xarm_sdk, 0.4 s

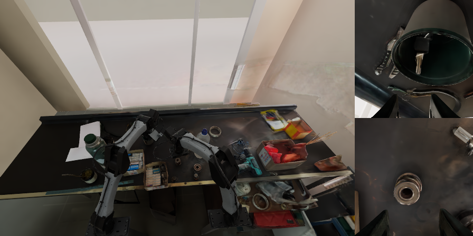R 330 -69 103, 14 1 -99, 19 -98 2, 44. L 521 145 111, 43 25 -87, -78 59 -22, 29. Camera -91 -37 907, 67 -4 -74, -7 -100 0
right.set_servo_cartesian([330.5, -69.0, 103.2, 178.9, -8.3, 11.4])
right.set_gripper_position(379)
left.set_servo_cartesian([521.2, 145.0, 111.5, -166.1, 26.3, -120.5])
left.set_gripper_position(253)

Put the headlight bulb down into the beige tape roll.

right.set_servo_cartesian([343.6, -73.8, 135.1, 176.3, -7.7, 34.6])
left.set_servo_cartesian([521.2, 144.9, 111.6, -166.0, 26.3, -120.5])
left.set_gripper_position(258)
